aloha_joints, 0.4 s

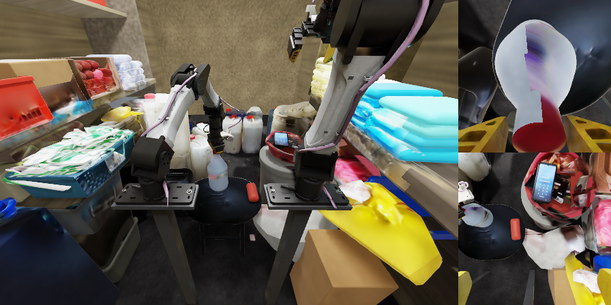R joints -13 76 98 -82 -7 -11, 275 -247 1086, 51 0 -86, -2 -100 -1, 94. L joints -15 151 106 -46 1 46, 446 80 645, -2 -1 -100, -87 -49 2, 42. Camera -320 2 1114, 85 1 -53, 1 -100 0
[-0.258, 2.639, 1.847, -0.798, 0.011, 0.795, 0.44, -0.230, 1.329, 1.716, -1.437, -0.117, -0.183, 1.00]

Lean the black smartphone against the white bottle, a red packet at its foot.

[-0.254, 2.640, 1.843, -0.778, 0.004, 0.800, 0.87, -0.230, 1.329, 1.716, -1.437, -0.117, -0.183, 1.00]
